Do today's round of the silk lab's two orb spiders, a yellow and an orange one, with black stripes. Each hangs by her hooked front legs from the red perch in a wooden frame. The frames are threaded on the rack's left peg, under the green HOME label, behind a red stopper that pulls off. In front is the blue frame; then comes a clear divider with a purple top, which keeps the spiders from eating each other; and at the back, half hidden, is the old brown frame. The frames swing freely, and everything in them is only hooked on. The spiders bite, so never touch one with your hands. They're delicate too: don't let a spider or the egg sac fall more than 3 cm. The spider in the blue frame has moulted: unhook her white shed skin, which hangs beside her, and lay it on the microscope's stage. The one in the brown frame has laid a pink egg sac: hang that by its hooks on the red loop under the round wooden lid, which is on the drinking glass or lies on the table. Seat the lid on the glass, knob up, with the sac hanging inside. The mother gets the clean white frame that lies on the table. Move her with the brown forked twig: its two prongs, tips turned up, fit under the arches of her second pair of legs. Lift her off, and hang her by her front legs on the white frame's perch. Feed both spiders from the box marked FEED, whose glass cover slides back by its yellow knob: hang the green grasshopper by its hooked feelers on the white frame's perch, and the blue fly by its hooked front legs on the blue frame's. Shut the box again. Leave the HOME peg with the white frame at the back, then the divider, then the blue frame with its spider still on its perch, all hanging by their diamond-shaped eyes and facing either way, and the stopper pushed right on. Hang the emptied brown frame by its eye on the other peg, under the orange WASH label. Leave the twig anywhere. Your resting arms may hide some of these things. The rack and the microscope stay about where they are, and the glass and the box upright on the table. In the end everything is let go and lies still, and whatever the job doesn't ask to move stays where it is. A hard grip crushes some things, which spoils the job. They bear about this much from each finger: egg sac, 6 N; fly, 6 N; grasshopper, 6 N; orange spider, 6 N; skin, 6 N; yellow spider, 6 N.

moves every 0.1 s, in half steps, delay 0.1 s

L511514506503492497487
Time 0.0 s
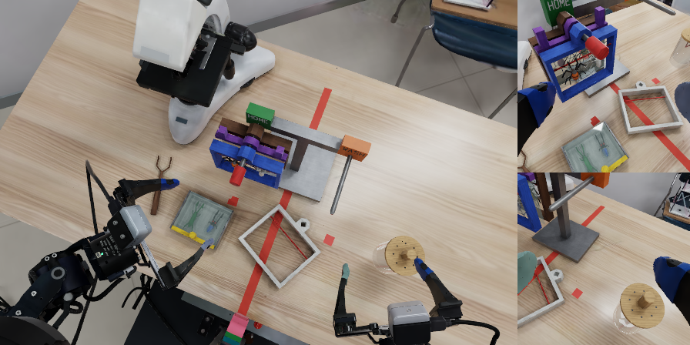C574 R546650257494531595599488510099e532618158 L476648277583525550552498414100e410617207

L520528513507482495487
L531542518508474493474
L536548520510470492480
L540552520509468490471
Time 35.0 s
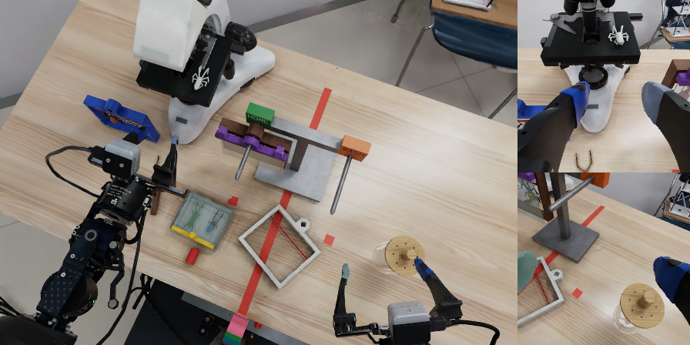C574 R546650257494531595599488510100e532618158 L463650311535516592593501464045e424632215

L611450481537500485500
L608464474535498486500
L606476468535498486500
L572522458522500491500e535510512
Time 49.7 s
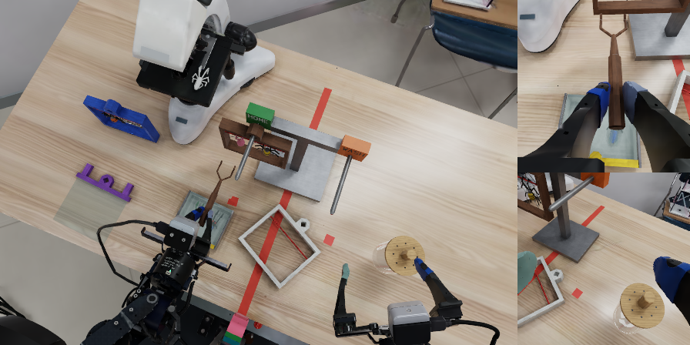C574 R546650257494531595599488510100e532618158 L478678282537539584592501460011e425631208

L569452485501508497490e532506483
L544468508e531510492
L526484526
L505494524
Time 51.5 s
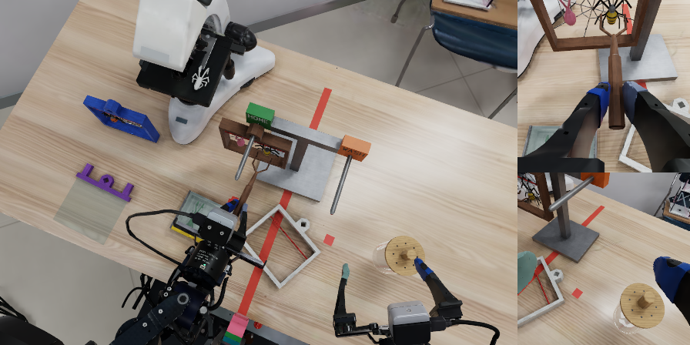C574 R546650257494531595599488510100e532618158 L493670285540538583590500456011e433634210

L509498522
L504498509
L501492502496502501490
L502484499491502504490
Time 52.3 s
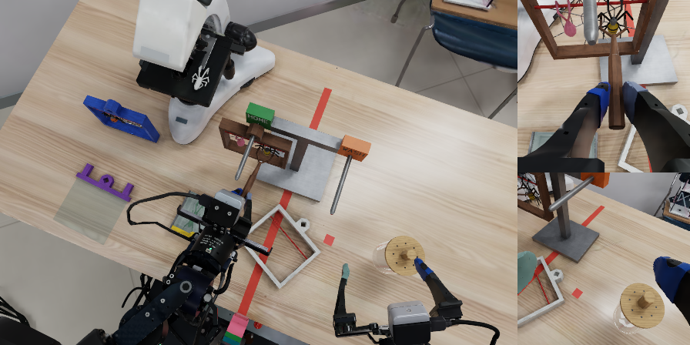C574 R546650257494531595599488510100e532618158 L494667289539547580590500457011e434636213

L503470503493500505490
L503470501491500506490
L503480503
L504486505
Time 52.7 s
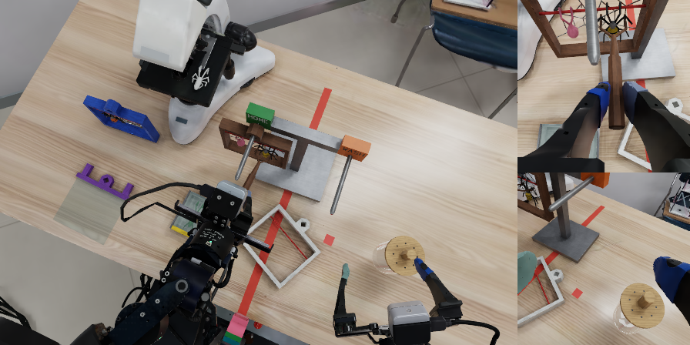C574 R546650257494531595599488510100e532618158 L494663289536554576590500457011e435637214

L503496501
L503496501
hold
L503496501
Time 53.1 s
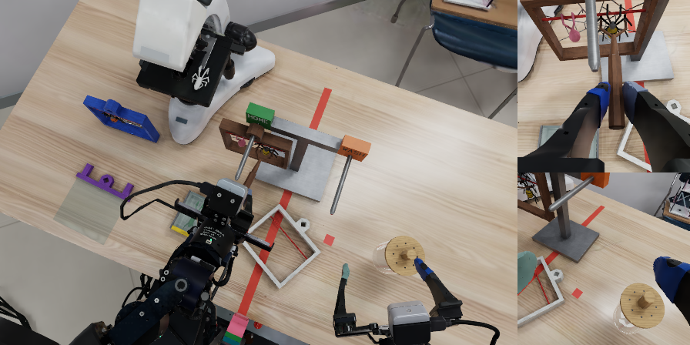C574 R546650257494531595599488510100e532618158 L494662289537554576590500457011e435637215

hold
hold
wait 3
R488500507503496490500 L496500491
R474502515508494482500 L493500483
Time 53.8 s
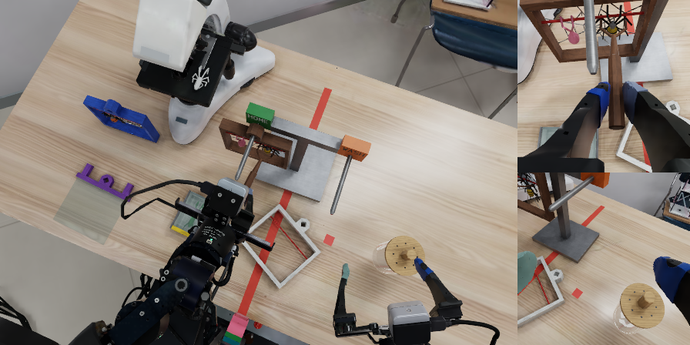C574 R546650257494531595598486511100e531618159 L494661289537553576590500456011e435637215

R460500523513492478492 L491500471
R454500525514490475492 L488500466
R449500529515488473489 L476502467
R447502530516488470492 L465504471e478474457
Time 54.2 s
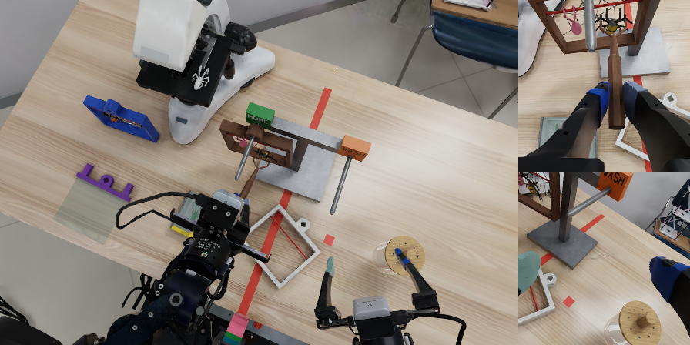C574 R538650261493525597593467515091e530621160 L492661284537553576590501456011e432634211

R445502530516488470489 L446506489500496500490e474472461
R445502530516488470493 L431506506500494500490
R447500530516488470490 L414504517501494502490
R445500530516488470493 L406504518501494502490
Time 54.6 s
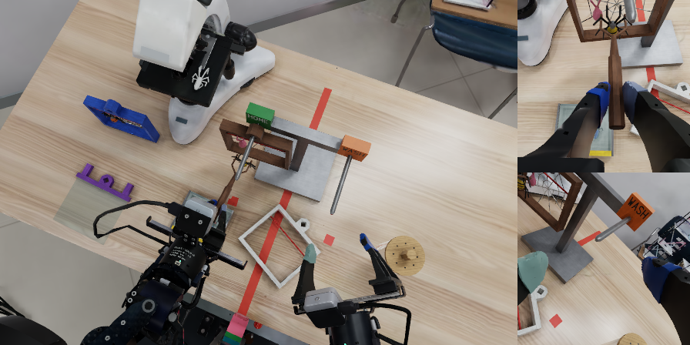C574 R528651266490517598581444518079e528625164 L481662283536553577591500458011e425629206

R445500530515488468490 L402504520501494502490
R445500530515488468493 L402504520501494504490
R448502532516490470490 L410504519501494504490
R448502532514490471493 L418506516501494502490
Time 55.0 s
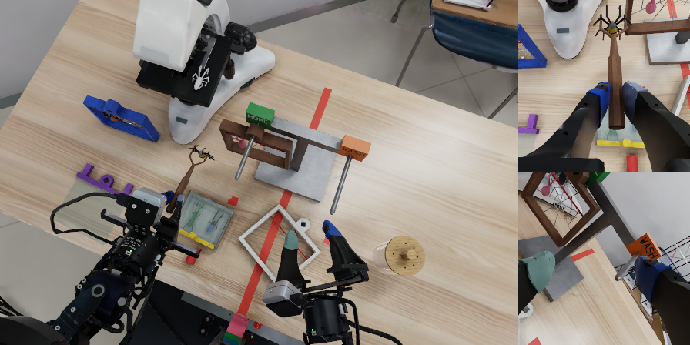C574 R518652271485510598563424517067e527629169 L463662287533552579592501461011e416622205

R448502532513488469490 L431508510
R448500532515488468492 L439508509500496504490
R448502532515490468489 L465506505e499492492
R446502532515490468493 L485504500e505500491
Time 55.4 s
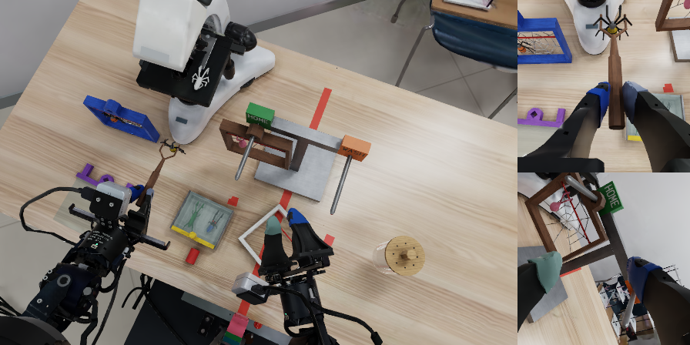C574 R507653277478505598542410514054e525633175 L452662289531552580593502463011e412618204

R446502532515488468490 L495502498
R448500532515488468493 L495504498
R449500533515488468494 L495504498
R450500537513488469500e518514555 L497504497
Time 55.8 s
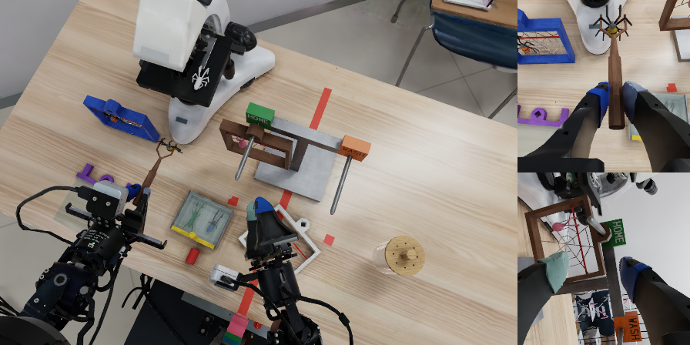C574 R497654282471501596518402507043e523636182 L451662290530552580593502463011e412618203

R467500558510490472500e527514573 L496504500
R480498575511490474500
R510498580508498482500
R519494574503500492500e525498574
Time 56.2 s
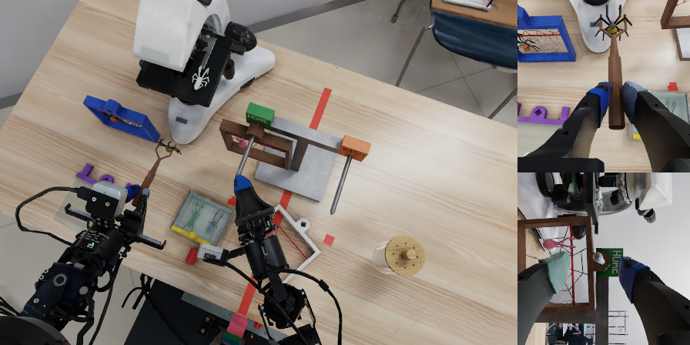C574 R492655293465501594500400501042e526638194 L450663289530552580593502464011e412618203

R519496559e532494563
R515494548502498495500
R512500525
R504498509
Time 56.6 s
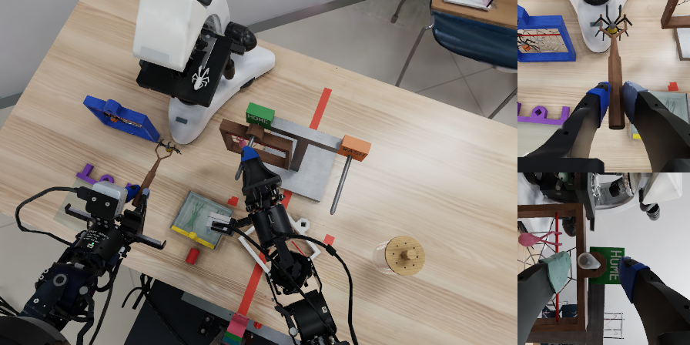C574 R495655304466501594497400500042e529638205 L450663289530552580593503464011e412618203

hold
hold
R503500512
R506500521
R509498529501500497500
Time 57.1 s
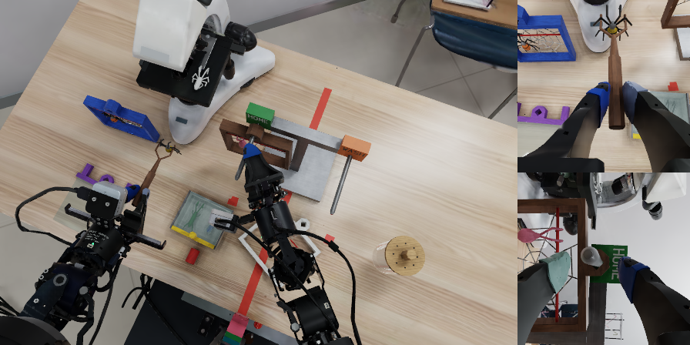C574 R495656305465502594496400501042e530637207 L450663289530552580593503464011e412618203

R508496531e519488538
R510496530501502497500e524486538
R509496529501500493500
R511500517
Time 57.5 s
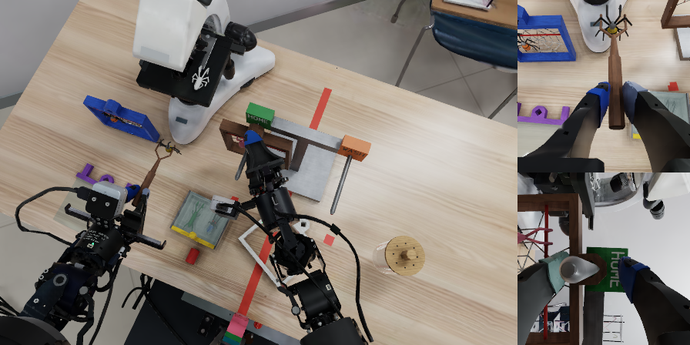C574 R496655310465502594496400501042e531636213 L450663289530552580593503464011e412618203

R506498509
R501498502502500499460
R501500502502500499460
R501498502500500500470
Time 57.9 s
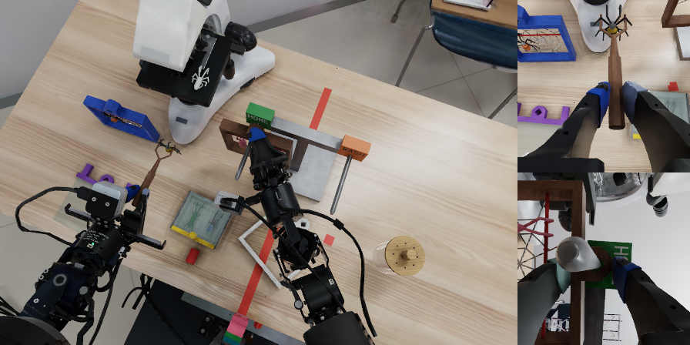C574 R498655312466502594494400501031e532635214 L450663289530552580593503464011e412618203

R501498502500500500470
R500498500501500502470
hold
hold
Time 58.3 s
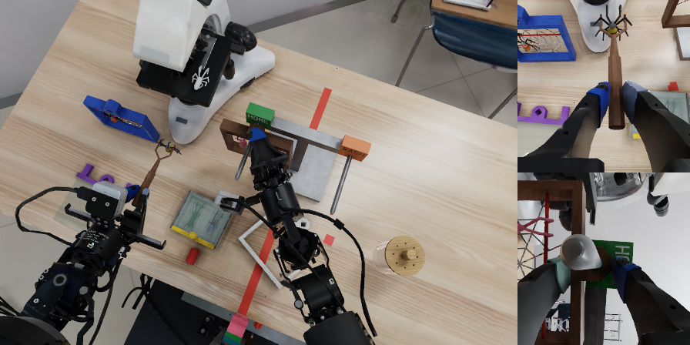C574 R498655312466502594495400501031e532635214 L450663289530552580593503464011e412618203

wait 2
R493498483
R487498467
R477498447
R473498438
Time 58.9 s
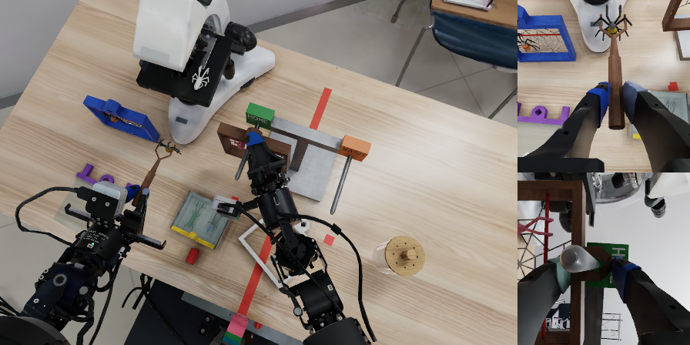C574 R496655309466502594495400501031e533636212 L450663289530552580593503464011e412618203

R470498430e522500457
R469500428e523498461
R469500428
R470500430
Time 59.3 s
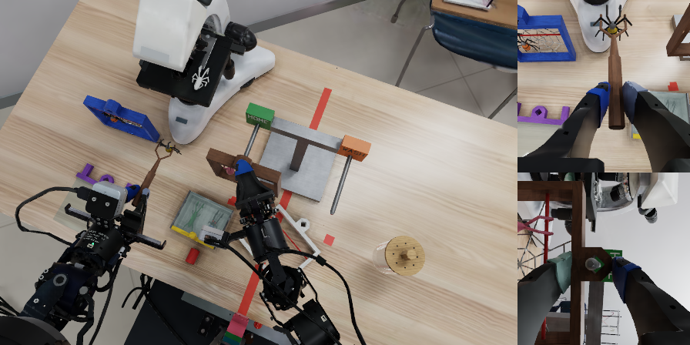C574 R492655296467502594495400500031e536636203 L450663289530552580593503464011e412618203

R472500436
R475500443
R504500457e533488485
R536504466e549480489
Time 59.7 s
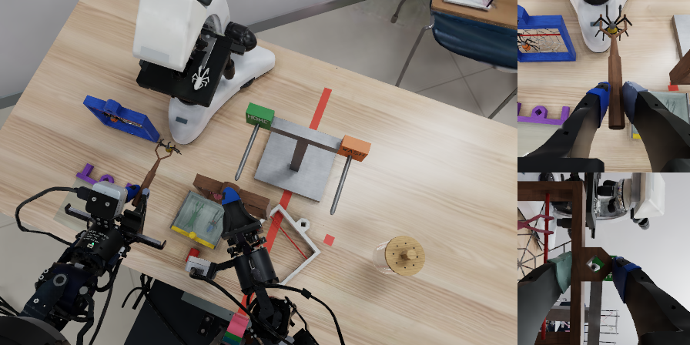C574 R487655285466501594496400500031e537635196 L450663289530552580593503464011e412618203

R565504470499500498490
R580498468
R593500458501502502490
R601502451
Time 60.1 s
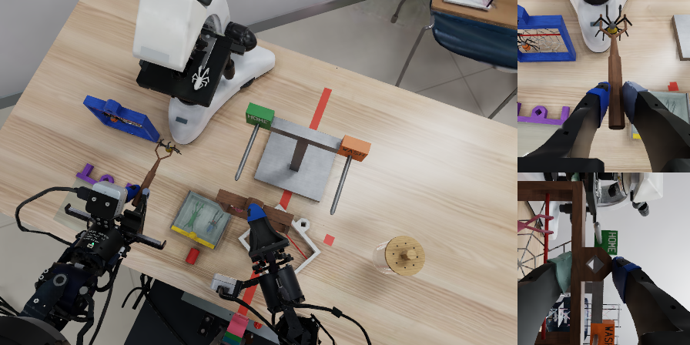C574 R499654279466500594498400499031e548630192 L450663289530552580593503464011e412618203

R599506452496500501490
R592504455
R577502465
R565504474497500499490e512474471
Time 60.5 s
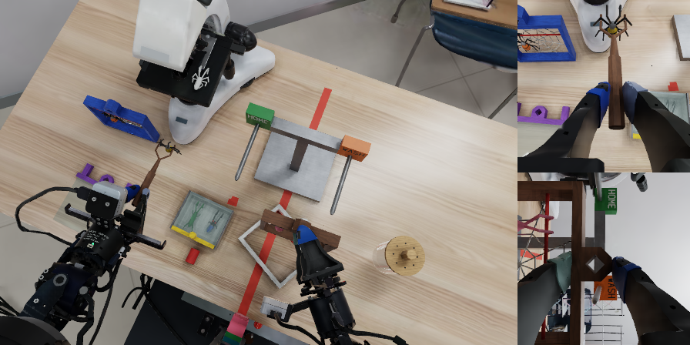C574 R517654270466500594501400500031e557621185 L450663289530552580593503464011e412618203

R544504497e497494482
R531508513
R512504513
R503502507
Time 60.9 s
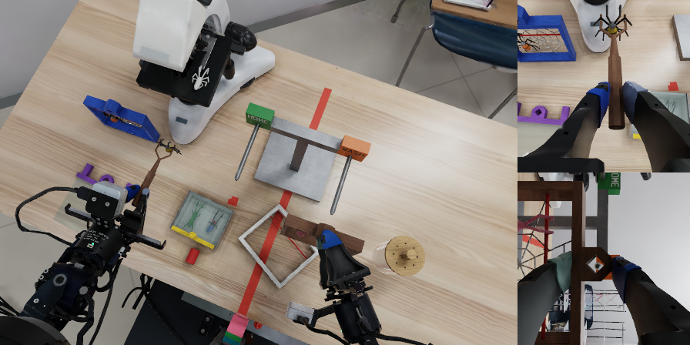C574 R525655270466502594500400502031e559618183 L450663289530552580593503464011e412618203

R500498504
hold
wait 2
R503498507503502501490
R506498510
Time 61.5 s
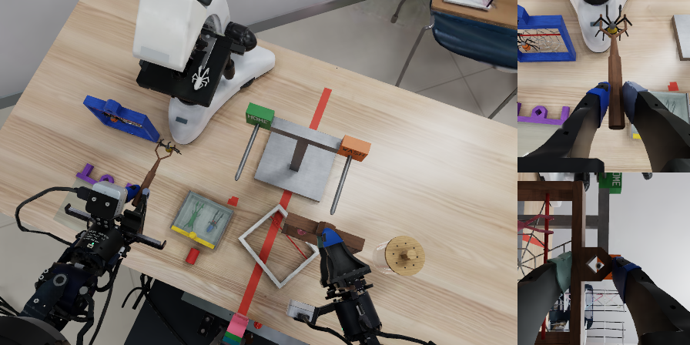C574 R525655270466501594500400501031e558619183 L450663289530552580593503464011e412618203

R507498512504500500490
R508498514506500500490e484516498
R506498515e481518495
R507500512
